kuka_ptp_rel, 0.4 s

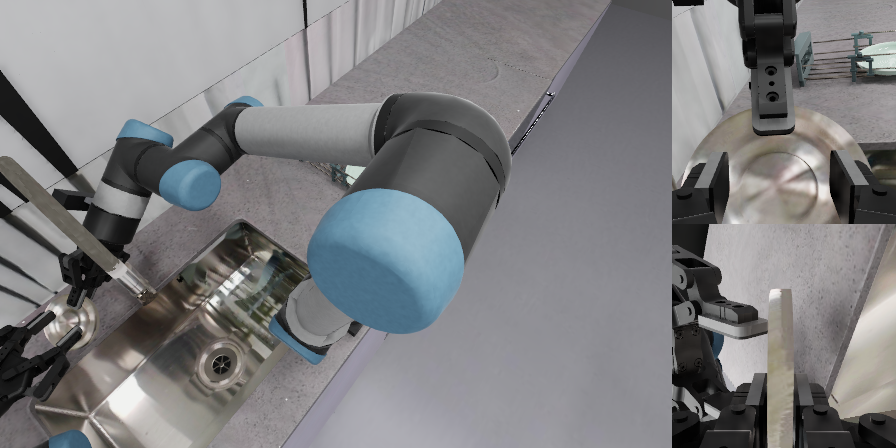R joints -175 -107 131 -107 -33 -18, 286 66 513, -14 83 -54, 25 -50 -83, 11. L joints -204 -88 160 -232 -140 25, 272 122 505, 25 -94 -22, -96 -22 -17, 45. Camera -196 -4 1077, 35 -44 -83, -79 -62 0

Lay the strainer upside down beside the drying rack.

R: GRIP(0.3)
L: PTP_REL {A1 0.83, A2 -2.36, A3 0.00, A4 2.75, A5 -0.78, A6 0.44}
L: GRIP(44.3)
